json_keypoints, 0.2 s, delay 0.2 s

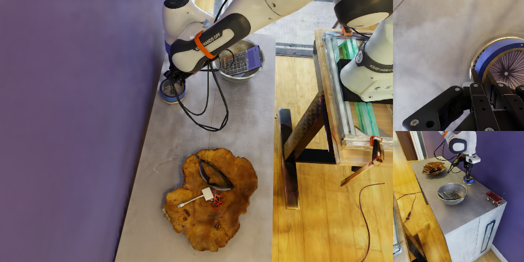R 632 27 37, 0 2 -100, 71 71 2, 12. Camera 531 664 899, 3 -45 -89, -100 -8 0
{"arm": {"points": [631.8, 23.8, 156.9, 620.6, 15.4, 36.7, 643.0, 37.8, 37.2]}}

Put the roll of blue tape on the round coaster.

{"arm": {"points": [636.7, 23.4, 149.7, 621.3, 7.2, 28.9, 658.1, 44.0, 30.5]}}
